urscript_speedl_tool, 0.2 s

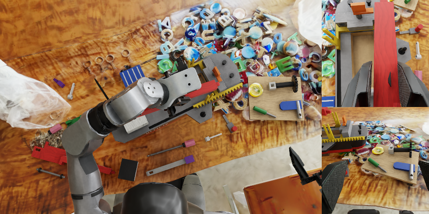R 353 681 64, -34 25 91, 94 3 34, 82. L 66 677 191, 59 78 22, 34 1 -94, 23. Camera 846, 0 97 23, 100 0 0

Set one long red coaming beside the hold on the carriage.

speedl(in_tool([0.000, 0.000, 0.000, 0.00, 0.00, 0.00]), a=5) # right
rq_move(0) # right
speedl(in_tool([-0.019, 0.001, 0.042, 0.22, 0.19, -0.30]), a=5) # left
rq_move(255) # left
